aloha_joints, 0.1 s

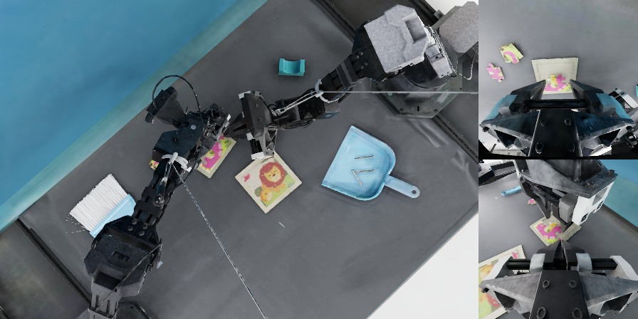R joints -20 26 44 14 -38 -5, 189 -42 16, 43 73 -52, 86 -50 1, 0. L joints 25 35 -9 -1 61 -76, 206 13 29, 1 -3 -100, 19 -98 3, 58. Camera -37 123 1396, 12 -10 -99, -67 -74 0
[0.436, 0.615, -0.153, -0.011, 1.070, -1.323, 0.85, -0.341, 0.459, 0.763, 0.246, -0.672, -0.092, 0.00]

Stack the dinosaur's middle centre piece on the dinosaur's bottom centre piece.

[0.433, 0.634, -0.151, -0.010, 1.063, -1.330, 0.86, -0.340, 0.457, 0.762, 0.250, -0.650, -0.094, 0.00]
